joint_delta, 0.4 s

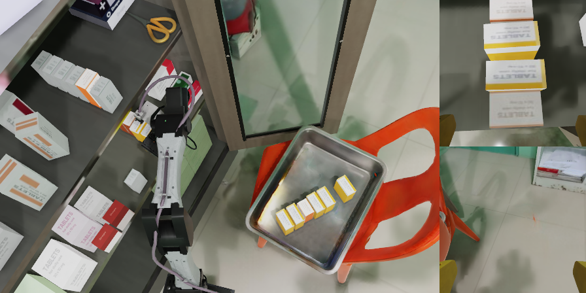R joints -63 92 96 -60 -48 -49, 279 -503 320, 84 1 -55, 2 -100 1, 94. L joints 14 112 109 -65 -31 -52, 414 420 225, 19 59 -79, 95 -30 0, 93. Camera -3 -1 1289, 35 20 -92, 23 -96 -12

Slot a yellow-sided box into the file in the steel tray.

L507514529488485503501
